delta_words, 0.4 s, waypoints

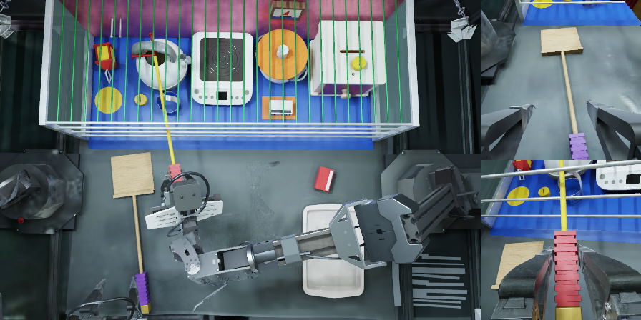R -128 728 34, -29 53 80, 95 24 19, 23. L -248 741 -196, -3 58 81, 100 2 3, 53. Camera 853, 2 100 9, 100 -2 0

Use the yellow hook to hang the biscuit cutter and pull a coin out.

R left 4 down 10 away 1 tipaway 7 tipleft 1 close 23 L right 0 tipaway 0 open 1
